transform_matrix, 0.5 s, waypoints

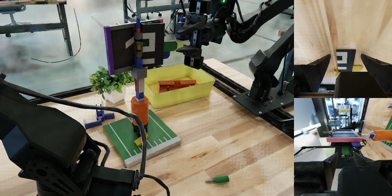R 45 -144 269, -32 95 2, -3 1 -100, 39. L -163 226 17, 2 18 -98, -100 5 -1, 78. Camera -391 168 452, 75 -37 -55, -45 -89 0
right matrix: 0.946 -0.026 -0.322 0.045 0.323 0.014 0.946 -0.144 -0.021 -1.000 0.022 0.269; gripper: 0.039
left matrix: -0.043 -0.999 0.022 -0.163 -0.983 0.046 0.180 0.226 -0.180 -0.014 -0.983 0.017; gripper: 0.078

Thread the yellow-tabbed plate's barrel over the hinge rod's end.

right matrix: 0.945 -0.024 -0.325 0.045 0.326 0.012 0.945 -0.144 -0.019 -1.000 0.019 0.270; gripper: 0.040
left matrix: -0.034 -0.999 0.022 -0.163 -0.983 0.038 0.182 0.227 -0.183 -0.015 -0.983 0.013; gripper: 0.079
